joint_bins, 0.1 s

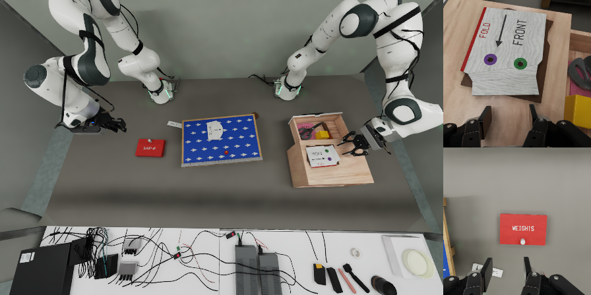R joints 19 -12 -16 -114 -3 103 5, 500 -508 396, 0 1 -100, 0 -100 -1, 43. L joints 33 15 -6 -112 -33 114 119, 559 683 226, 13 -51 -85, -96 -27 1, 52. Camera 833 38 1054, -33 -4 -94, 0 100 -4

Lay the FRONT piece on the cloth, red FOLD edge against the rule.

128 128 128 128 128 128 128 125 128 128 128 128 128 128 128 147
